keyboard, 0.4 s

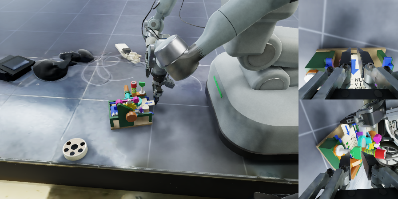R -10 711 1016, -16 56 -82, -18 -83 -53, 21. L 31 803 907, -9 100 -2, 17 0 -99, 11. Camera 873, 0 65 76, 100 0 0

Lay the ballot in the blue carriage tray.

R> x1 L> a16 s3 x1
